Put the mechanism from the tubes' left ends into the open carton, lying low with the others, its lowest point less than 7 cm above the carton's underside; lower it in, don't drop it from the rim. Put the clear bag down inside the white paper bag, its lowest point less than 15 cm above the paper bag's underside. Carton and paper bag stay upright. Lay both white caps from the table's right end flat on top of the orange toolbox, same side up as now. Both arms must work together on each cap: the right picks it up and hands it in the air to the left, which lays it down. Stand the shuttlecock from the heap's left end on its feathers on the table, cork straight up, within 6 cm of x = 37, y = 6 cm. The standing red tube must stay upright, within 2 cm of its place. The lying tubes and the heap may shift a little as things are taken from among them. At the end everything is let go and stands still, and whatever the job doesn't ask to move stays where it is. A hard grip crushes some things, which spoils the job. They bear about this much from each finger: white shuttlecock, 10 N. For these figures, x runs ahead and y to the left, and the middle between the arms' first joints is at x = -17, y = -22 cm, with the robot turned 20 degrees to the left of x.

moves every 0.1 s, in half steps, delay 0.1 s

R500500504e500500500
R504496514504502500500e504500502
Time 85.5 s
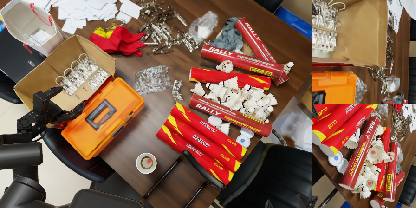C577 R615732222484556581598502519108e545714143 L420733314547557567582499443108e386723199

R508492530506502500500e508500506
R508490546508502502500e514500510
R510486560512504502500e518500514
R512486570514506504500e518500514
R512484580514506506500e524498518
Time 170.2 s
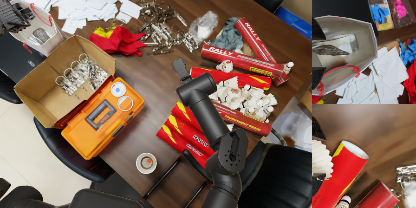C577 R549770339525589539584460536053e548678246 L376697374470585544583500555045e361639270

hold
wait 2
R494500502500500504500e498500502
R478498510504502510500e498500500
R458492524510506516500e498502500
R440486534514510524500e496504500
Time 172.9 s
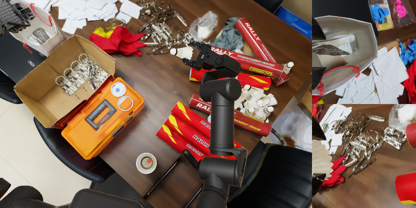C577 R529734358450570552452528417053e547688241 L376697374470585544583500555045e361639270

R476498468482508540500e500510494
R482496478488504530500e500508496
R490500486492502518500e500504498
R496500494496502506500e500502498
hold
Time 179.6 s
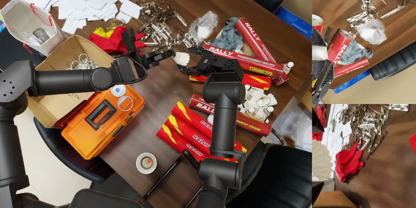C577 R525733353438562547445508417076e548690240 L516722354568553550564423495022e398660291

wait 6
R510492494e508500496
R536468480e526504484
R564444462e544506470
R576428452e554508462
R568432450e550506462
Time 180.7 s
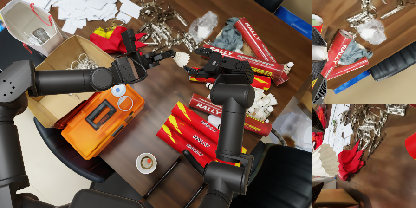C577 R535723345438563547445507417076e554691236 L516722354568553550564423495022e398660291

R544454462e534504472
R518480484e516502486
R502496496
hold
hold
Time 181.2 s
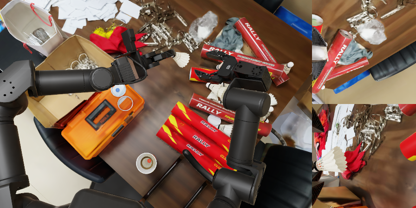C577 R540718341438562547445508417076e560691232 L516722354568553550564423495022e398660291

hold
L502504498502502502500e500502500
L506510494506508506500e504504500
L512524486510518510500e508508500
L514538482516524518500e512514500
L510556480520530524500e516520500
L504572476522534530500e518522500
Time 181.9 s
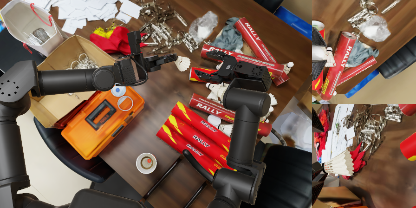C577 R540718341438562547445508417076e560691232 L519728350570556544570433474022e400662291

L490586478522534536500e520522500
L478600480522534540500e522524500
L462608488524532544500e522526498
L446610494522530546500e520526498
L436604500518526544500e518524498
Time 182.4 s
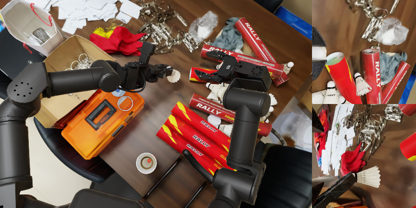C577 R540718341438562547445508417076e560691232 L512753346559572538574471439022e405668291

L434590508516522542500e516520498
L438576510514518536500e516518498
L450554512510512528500e512514498
L466534508506506516500e506510498
L488512502502502506500e502504500
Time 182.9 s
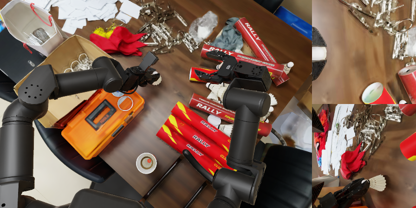C577 R540718341438562547445508417076e560691232 L499769348543582539568499427022e409672290

L496504500
hold
hold
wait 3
L500510500
L500518500
